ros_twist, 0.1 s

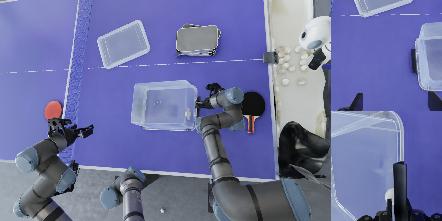R 537 -167 855, 1 56 -83, -3 -83 -56, 21. L 377 370 1157, 47 0 -88, -1 -100 0, 88. Camera 306 -200 1943, 18 21 -96, 4 -98 -20

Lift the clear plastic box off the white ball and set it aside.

right_twist: {linear: {x: 0.001, y: 0.014, z: -0.002}, angular: {x: 0.00, y: 0.00, z: 0.00}}
right_gripper: {position: 0.000}
left_twist: {linear: {x: 0.000, y: 0.000, z: 0.000}, angular: {x: 0.00, y: 0.00, z: 0.00}}
left_gripper: {position: 0.088}
